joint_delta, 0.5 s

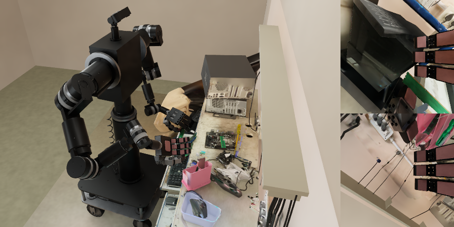R joints 136 -54 -121 -103 -92 -80 32, 536 -298 224, 63 -4 -77, 22 97 12, 43, tips -24 93 159, -32 134 162, -35 156 139, -33 175 112. L joints 81 78 150 35 150 -68 39, 341 304 -100, 31 -68 -66, -95 -19 -25, 43, tips -22 -99 157, -28 -144 159, -36 -162 133, -35 -181 107. Camera 864 -1477 1323, -28 78 -56, 94 34 0

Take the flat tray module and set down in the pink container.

R500500500500500500500499t501500500m500501501r500501501 L496506507481496489497501i500499501m501498501r500500500
